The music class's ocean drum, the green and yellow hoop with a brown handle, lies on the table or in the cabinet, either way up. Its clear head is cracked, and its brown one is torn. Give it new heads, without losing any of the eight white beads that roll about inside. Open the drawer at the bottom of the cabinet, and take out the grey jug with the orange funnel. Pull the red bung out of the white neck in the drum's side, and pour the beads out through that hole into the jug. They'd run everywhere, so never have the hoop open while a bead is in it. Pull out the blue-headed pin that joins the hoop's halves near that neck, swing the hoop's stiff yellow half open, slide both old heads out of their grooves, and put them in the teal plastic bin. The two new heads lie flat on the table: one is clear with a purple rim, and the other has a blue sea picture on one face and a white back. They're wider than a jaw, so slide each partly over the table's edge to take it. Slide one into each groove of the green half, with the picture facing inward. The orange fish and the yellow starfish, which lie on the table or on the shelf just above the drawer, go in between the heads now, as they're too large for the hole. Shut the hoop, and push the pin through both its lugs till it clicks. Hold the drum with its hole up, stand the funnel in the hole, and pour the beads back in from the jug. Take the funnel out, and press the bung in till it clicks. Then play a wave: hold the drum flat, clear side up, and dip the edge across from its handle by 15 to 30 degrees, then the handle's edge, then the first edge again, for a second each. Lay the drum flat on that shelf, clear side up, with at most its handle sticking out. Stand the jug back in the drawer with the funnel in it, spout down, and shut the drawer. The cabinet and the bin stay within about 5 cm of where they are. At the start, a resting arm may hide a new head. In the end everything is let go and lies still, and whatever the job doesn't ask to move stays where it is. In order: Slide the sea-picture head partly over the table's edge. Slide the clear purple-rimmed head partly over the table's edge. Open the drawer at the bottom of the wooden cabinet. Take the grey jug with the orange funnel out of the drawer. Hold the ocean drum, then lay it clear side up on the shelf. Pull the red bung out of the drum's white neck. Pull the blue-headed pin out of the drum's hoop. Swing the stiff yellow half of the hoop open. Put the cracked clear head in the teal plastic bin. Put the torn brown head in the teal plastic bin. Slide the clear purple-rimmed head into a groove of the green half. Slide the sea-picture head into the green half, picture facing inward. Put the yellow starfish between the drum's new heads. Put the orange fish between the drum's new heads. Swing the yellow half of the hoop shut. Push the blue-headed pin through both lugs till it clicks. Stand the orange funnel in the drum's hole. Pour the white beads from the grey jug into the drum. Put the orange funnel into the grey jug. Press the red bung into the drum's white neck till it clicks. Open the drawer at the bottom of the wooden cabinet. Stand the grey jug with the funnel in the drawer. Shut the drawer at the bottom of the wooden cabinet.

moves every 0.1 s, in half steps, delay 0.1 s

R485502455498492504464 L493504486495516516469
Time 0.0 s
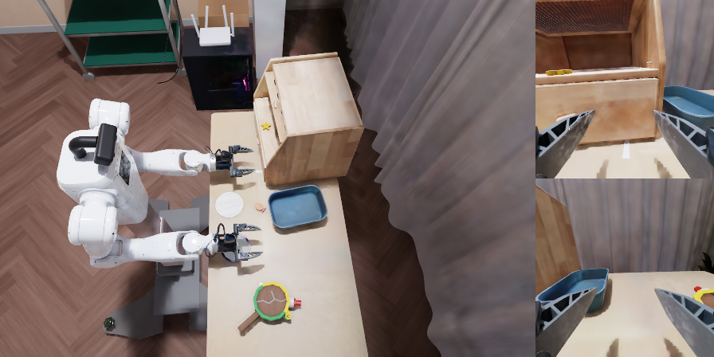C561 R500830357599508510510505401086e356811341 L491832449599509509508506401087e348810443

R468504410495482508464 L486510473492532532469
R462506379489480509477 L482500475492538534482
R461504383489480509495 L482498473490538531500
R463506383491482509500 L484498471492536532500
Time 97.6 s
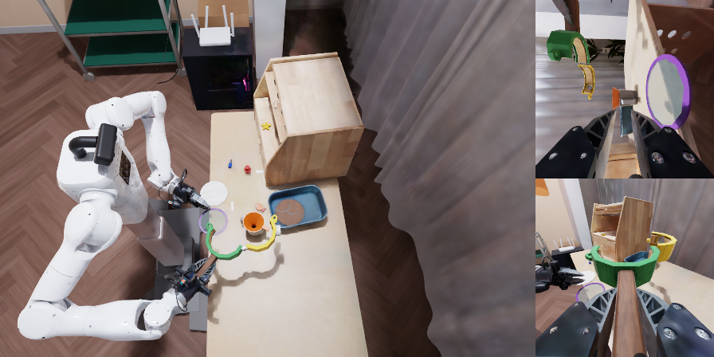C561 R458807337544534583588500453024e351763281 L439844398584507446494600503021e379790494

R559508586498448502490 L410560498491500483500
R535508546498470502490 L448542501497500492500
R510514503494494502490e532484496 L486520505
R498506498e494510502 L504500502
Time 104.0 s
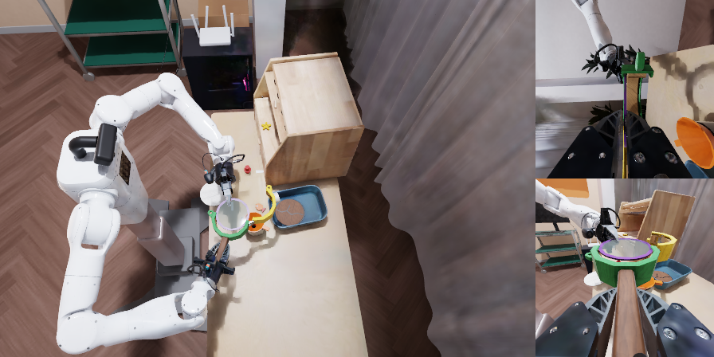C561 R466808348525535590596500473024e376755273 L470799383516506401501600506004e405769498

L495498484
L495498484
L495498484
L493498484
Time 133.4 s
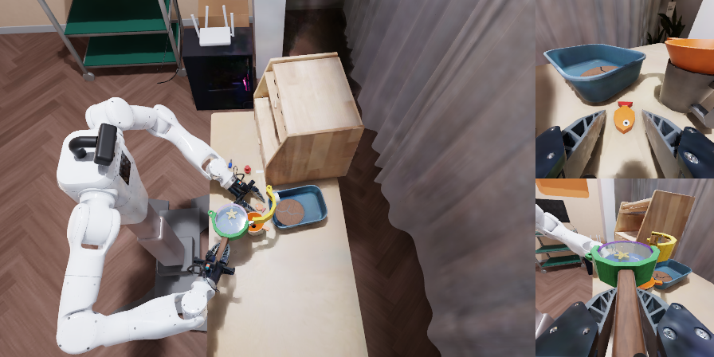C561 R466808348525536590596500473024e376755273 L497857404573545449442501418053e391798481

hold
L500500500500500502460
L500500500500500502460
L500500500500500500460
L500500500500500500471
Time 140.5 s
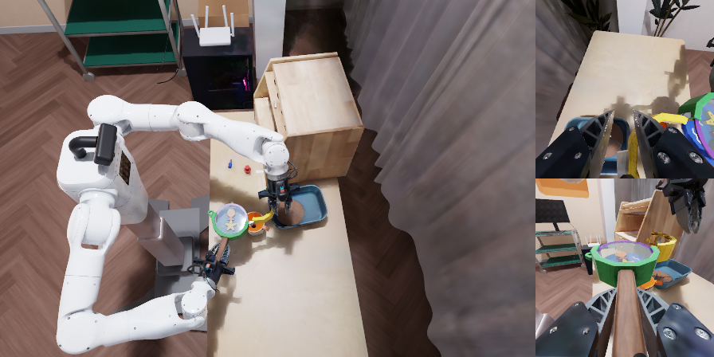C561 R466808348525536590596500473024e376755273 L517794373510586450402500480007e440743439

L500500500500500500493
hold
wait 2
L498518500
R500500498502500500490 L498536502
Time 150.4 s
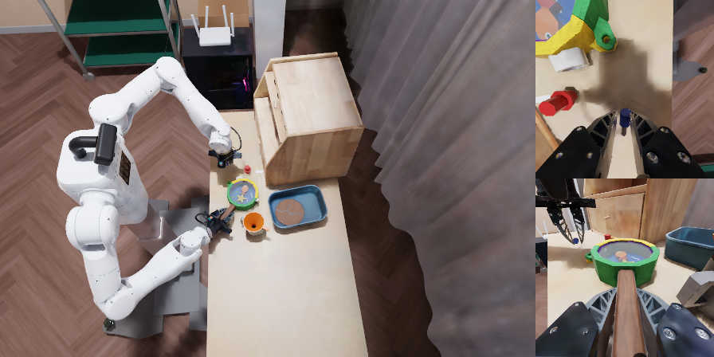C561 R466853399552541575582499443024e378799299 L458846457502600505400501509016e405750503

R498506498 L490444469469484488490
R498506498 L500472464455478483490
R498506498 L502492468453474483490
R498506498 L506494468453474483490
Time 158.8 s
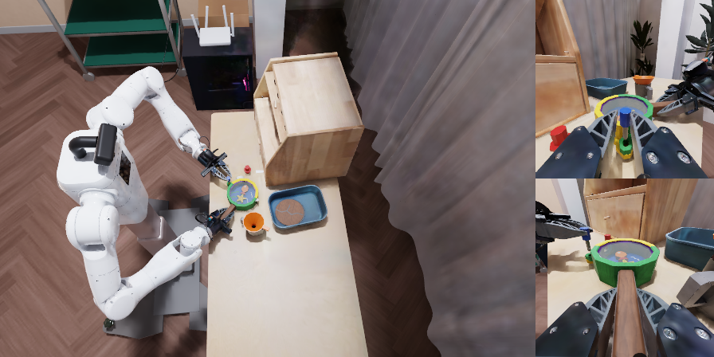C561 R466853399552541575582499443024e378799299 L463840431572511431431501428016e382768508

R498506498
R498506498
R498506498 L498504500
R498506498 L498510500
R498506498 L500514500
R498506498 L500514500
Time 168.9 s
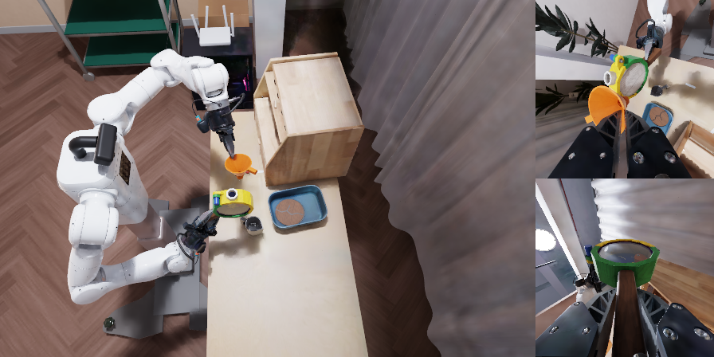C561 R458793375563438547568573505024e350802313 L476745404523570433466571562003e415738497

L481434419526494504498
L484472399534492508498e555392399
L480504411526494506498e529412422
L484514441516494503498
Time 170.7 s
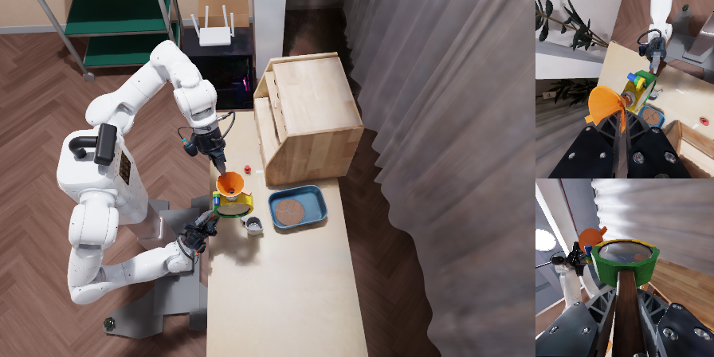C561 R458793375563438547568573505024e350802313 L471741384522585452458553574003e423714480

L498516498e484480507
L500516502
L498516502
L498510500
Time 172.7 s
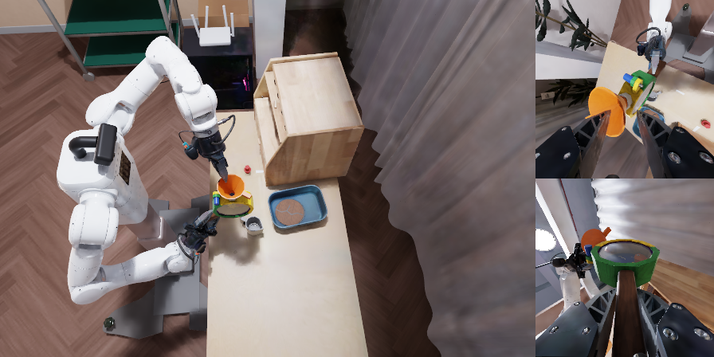C561 R459793375563438547568573505024e350802313 L470744384522585452458553574037e420711482

hold
L495478520498498502500
L487456541496494502500
L494486558484482503500
L500532564476472504500
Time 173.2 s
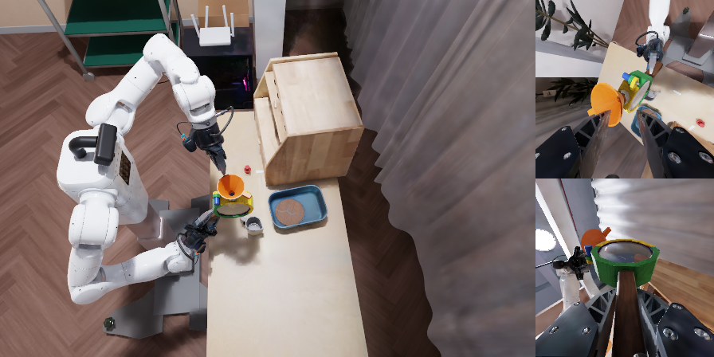C561 R459793375563438547568573505024e350802313 L469740391524582448453557567037e416714488

L501572550475470510500
L498584530475470510500
L499594518475470512500
L497598510477470513500
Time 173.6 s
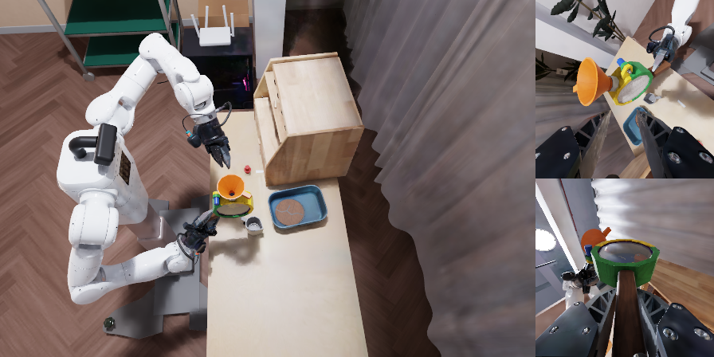C561 R459793375563438547568573505024e350802313 L471755398532572439436564542037e407725501

L498602504477470513500
L496602502475470512500
L496602504475470514500
L496602504475470514500
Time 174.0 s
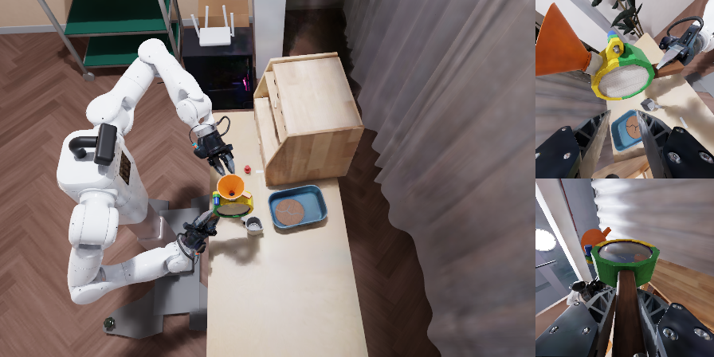C561 R459793375563438547568573505024e350802313 L472775399542563434424564513037e401737506

L498602502475470512500
L498604502477470515500e482562507
L496604502477470515500e486562501
L500594500475470512500
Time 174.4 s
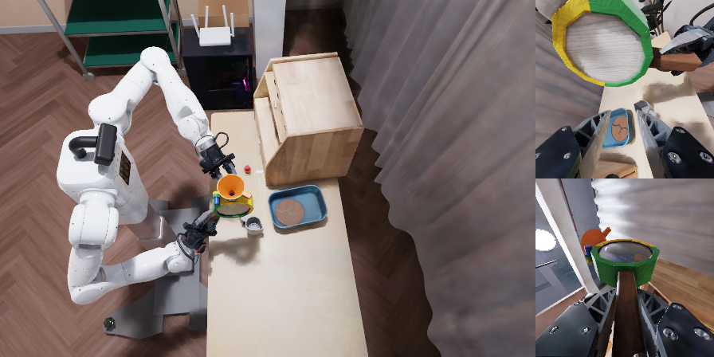C561 R459793375563438547568573505024e350802313 L472792399551555434420559488037e398747508

L496590498473470512500
L496592496475470514500
L495588492475470514500
L495580488475470514500
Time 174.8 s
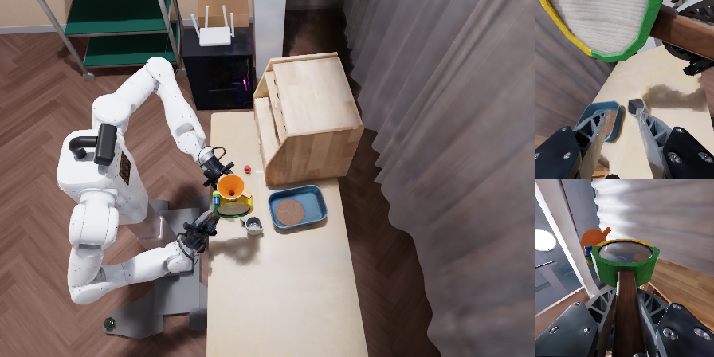C561 R459793375563438547568573505024e350802313 L473812398563546437423545455037e397760506

L493578486475472514500
L495574486475470512500e496572472
L495576486475470512500e492574467
L497570484473470512500
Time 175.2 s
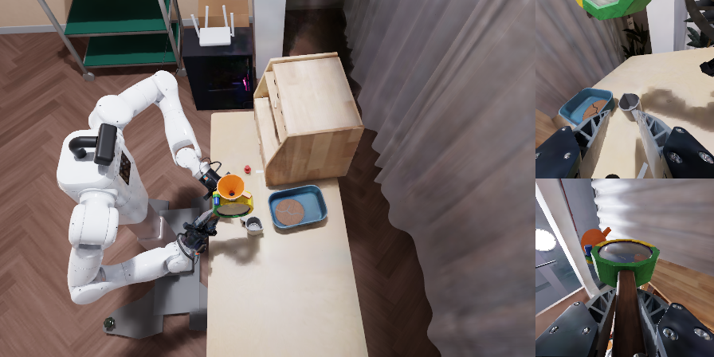C561 R459793375563438547568573505024e350802313 L471826394572540443432527432037e397773500

L497570486475468512500
L495570484475468512500
L495570484475470512500
L497570486477470513500
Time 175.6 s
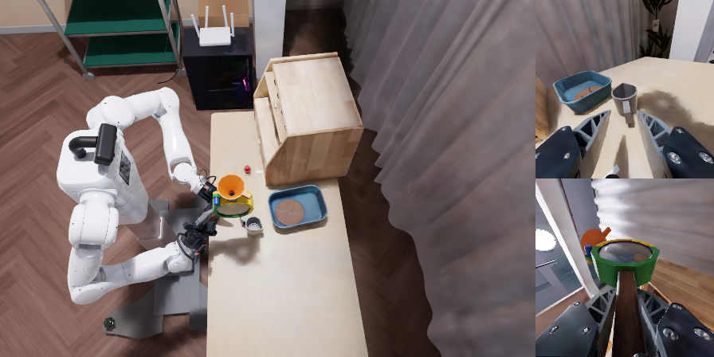C561 R459793375563438547568573505024e350802313 L470840390581536453448507415037e396785492

L501544492488482507500
L500516498498496504500
L504502504
Le492504501
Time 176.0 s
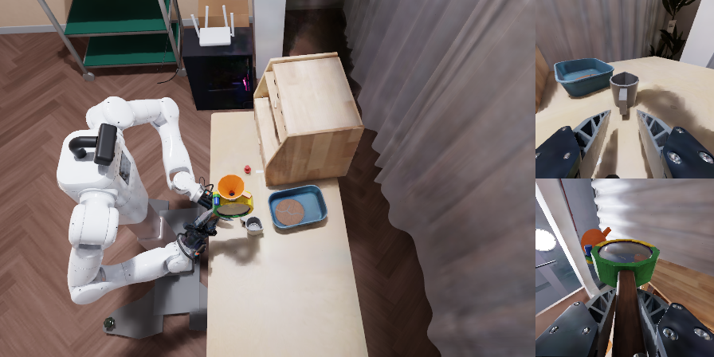C561 R459793375563438547568573505024e350802313 L470845389583537458454500411037e395791487

Le492504499
hold
hold
hold
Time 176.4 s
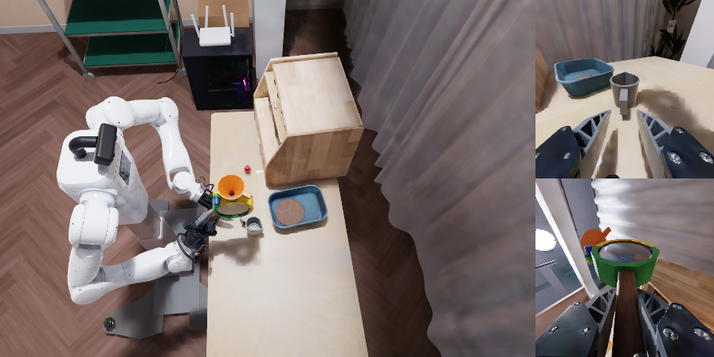C561 R459793375563438547568573505024e350802313 L470845389583537457454500411037e395792487

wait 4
L518506493500502500500
L535514484500504498500
L543516483
L541518483
L531512486
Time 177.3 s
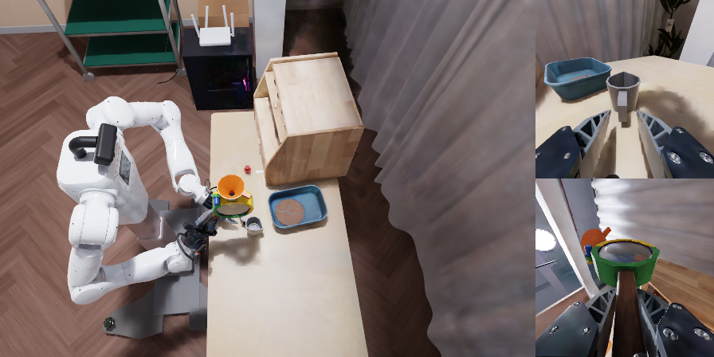C561 R459793375563438547568573505024e350802313 L477848385582537456452501412037e397793483

L520508493
L510504497
L506500500
hold
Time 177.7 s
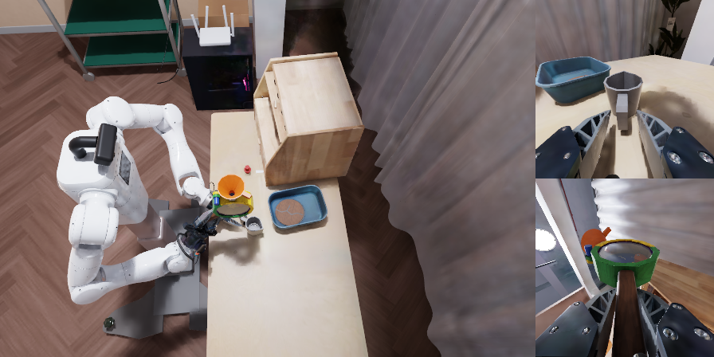C561 R459793375563438547568573505024e350802313 L479850385582537456452501412037e399794481

hold
hold
L502500500498500500463
L502500500498500500463
L502500502500500500477
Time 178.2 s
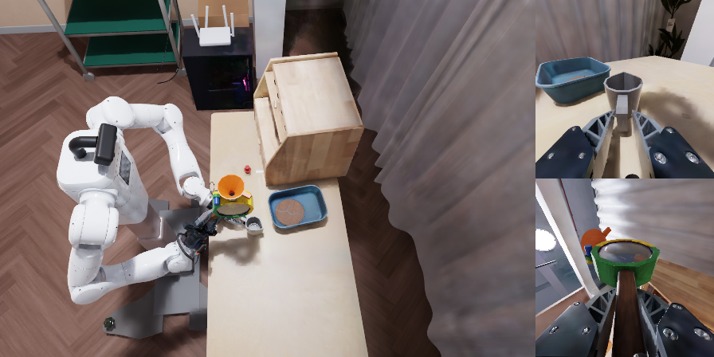C561 R459793375563438547568573505024e350802313 L480849384582536456452500412015e399794481

L500500500500500500486
L500500500500500500486
L500500500500500500486
L500470502
L500440504
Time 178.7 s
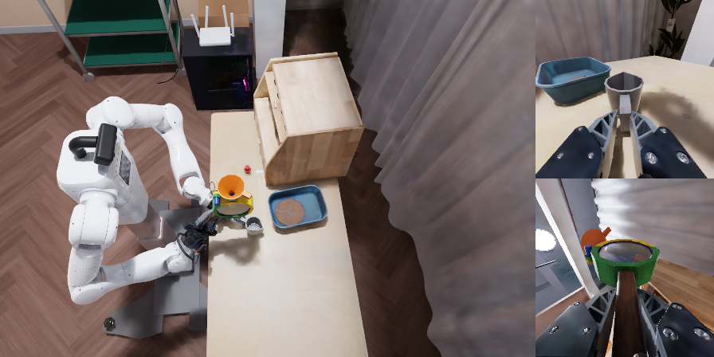C561 R459793375563438547568573505024e350802313 L479849385582537456452500412015e399793482

L509408523500500496490
L511396541502498494490
L517392555502496494490
L513392551500498494490
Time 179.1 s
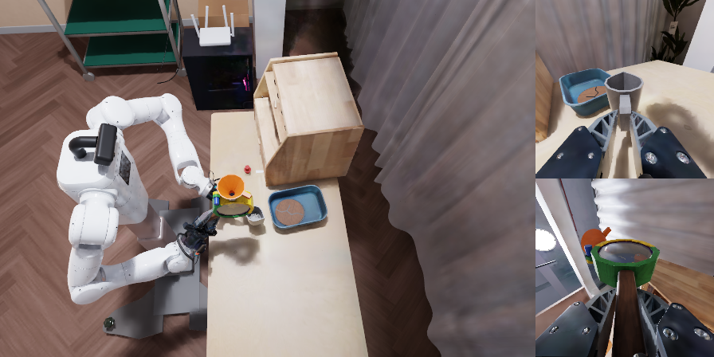C561 R459793375563438547568573505024e350802313 L481830393583537458454503411015e398785491

L515390549503502492490e477458547
L515388543505504490490e475456543
L518384533505510488490
L519380521507518486490
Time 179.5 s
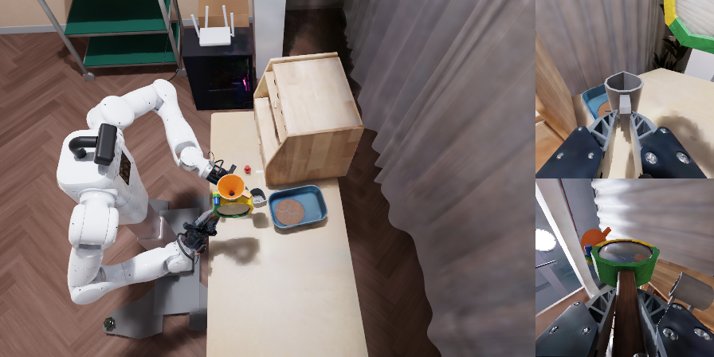C561 R459793375563438547568573505024e350802313 L485810403583535457451509413015e395775500

L519378509511524483490
L520376501511530481490
L522378497511532483490
L526380500513530483490e505462510
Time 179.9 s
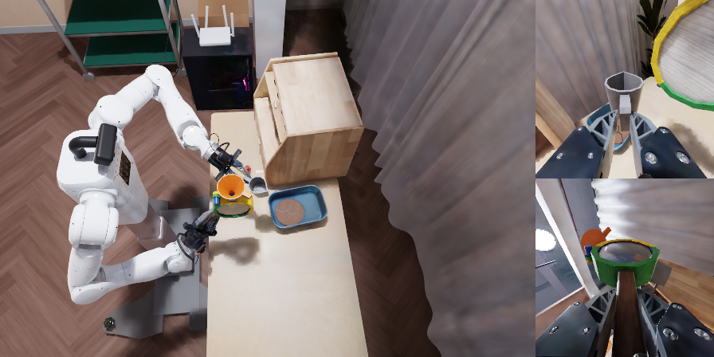C561 R459793375563438547568573505024e350802313 L488786404576530442435522427015e395764505

L526380502513530481490e512470505
L528378504511530481490
L528380504511528481490
L528382502513528481490
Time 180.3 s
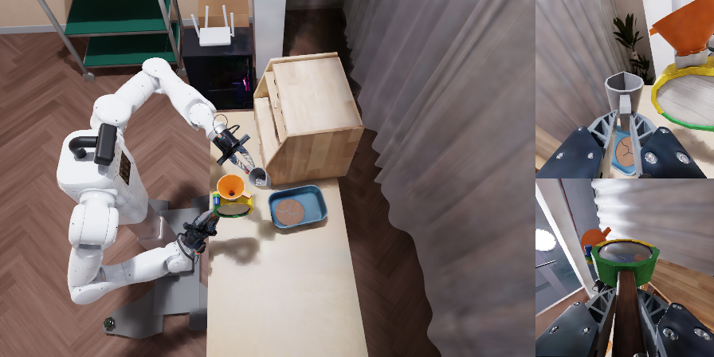C561 R459793375563438547568573505024e350802313 L492765403565528430425534444014e397757506

L520386495513530481490
L516388493513530479490
L498404476514528477490
L482418463514526473490e539482478
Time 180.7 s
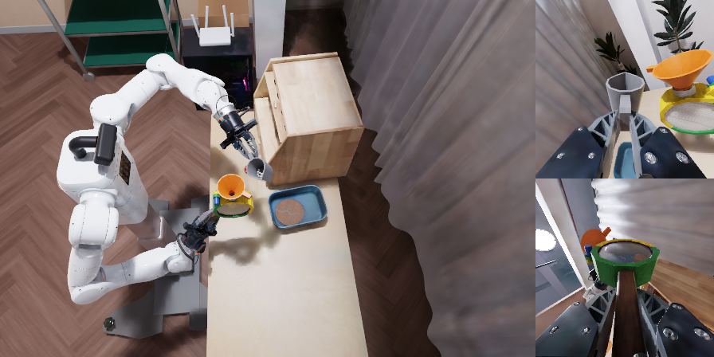C561 R459793375563438547568573505024e350802313 L494741401551528418421552469014e406750503

L461440447514524473490e531492480
L456450443510520473490
L466474462505514482490
L487492487502506494490
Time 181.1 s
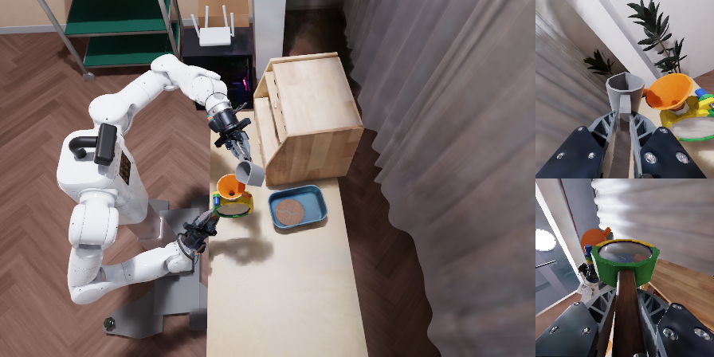C561 R459793375563438547568573505024e350802313 L487732391543526414427567484014e411747500

hold
hold
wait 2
L504496500499502490490
L508494501497502482490
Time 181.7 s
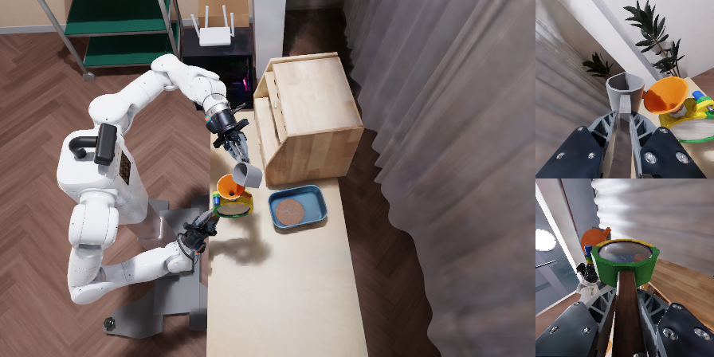C561 R459793375563438547568573505024e350802313 L487731391543525413430570485014e411747500

L506500500502500474490
L498504498506502466490
L492506497508502464490
L492506497508500464490
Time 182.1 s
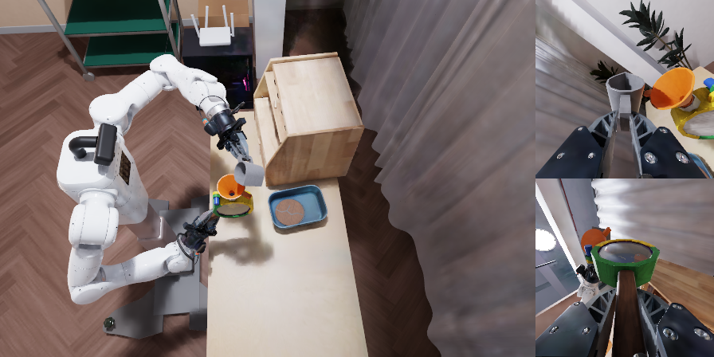C561 R459793375563438547568573505024e350802313 L489731391548517414448584488014e409749502

L490504495508500464490
L490506495506502464490
L490506495506502468490
L490508495506500470490
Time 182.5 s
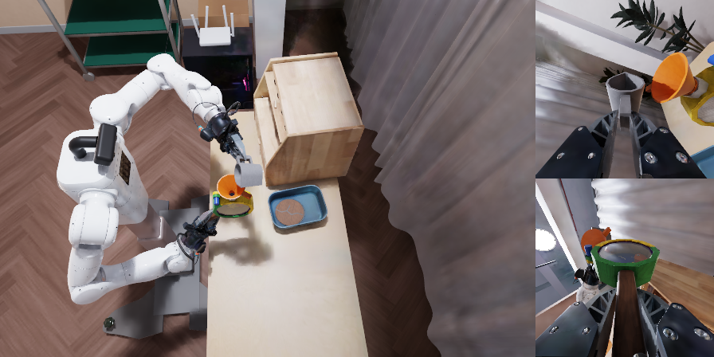C561 R459793375563438547568573505024e350802313 L488731391551509415472596493014e405750504

L488504495506500472490
L488508495505502478490
L490504497503502480490e494516502
L494506498503500484490e494516502
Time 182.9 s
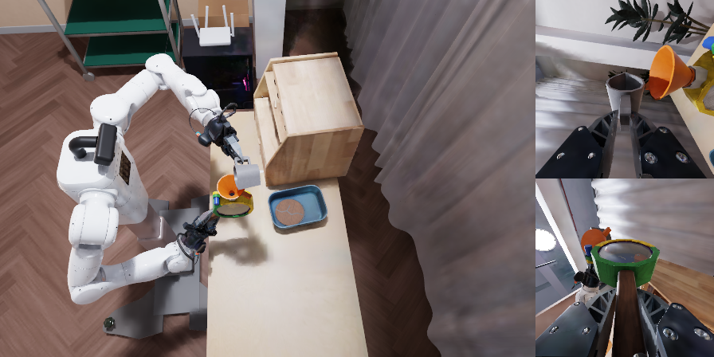C561 R459793375563438547568573505024e350802313 L486732391552503415490599497014e403751504

L492498497501500486490
L492496495503502486490
L492498497503500486490
L494496498501500486490
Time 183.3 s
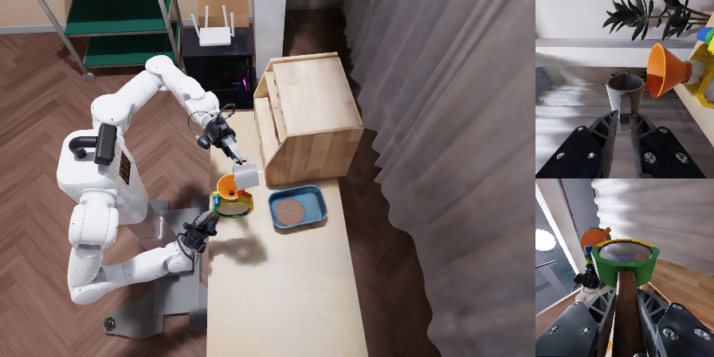C561 R459793375563438547568573505024e350802313 L485731391552499415501600499014e402753505

L492498497503500486490
L492498497503500486490
L492496497503502486490
L492498495503502486490
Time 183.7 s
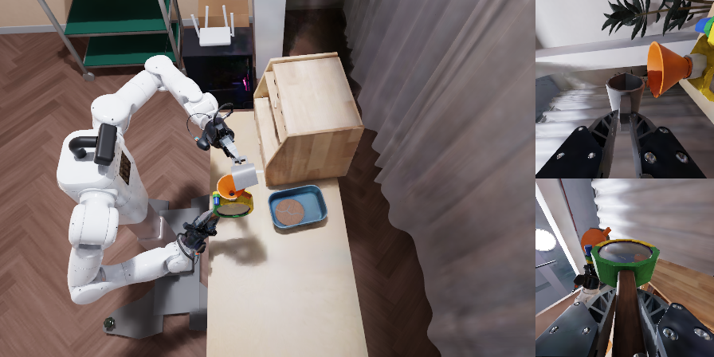C561 R459793375563438547568573505024e350802313 L484730390552495415511599501014e402753505

L494496498503500484490
L490498497503500482490
L490498497503500482490
L490500495503502482490
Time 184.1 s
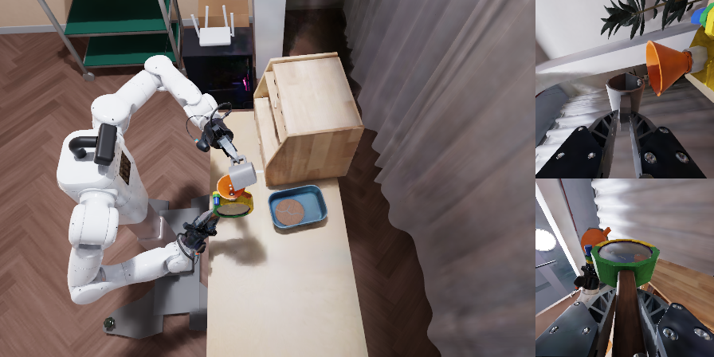C561 R459793375563438547568573505024e350802313 L483729390552491415522597504014e401753505

L490498497503502484490
L492500497503500486490
L494500498501500492490
L496500498
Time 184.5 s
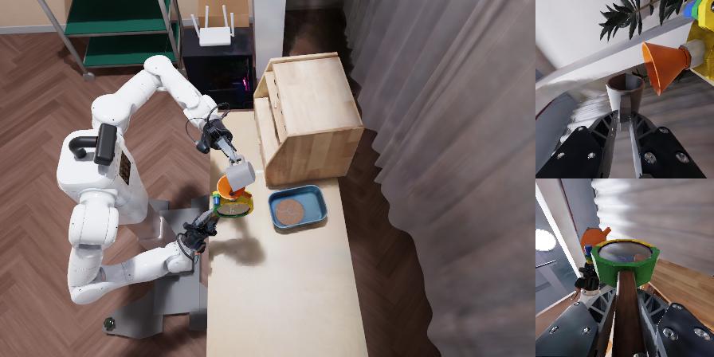C561 R459793375563438547568573505024e350802313 L482729390550488414533594506014e400754506

hold
hold
hold
hold
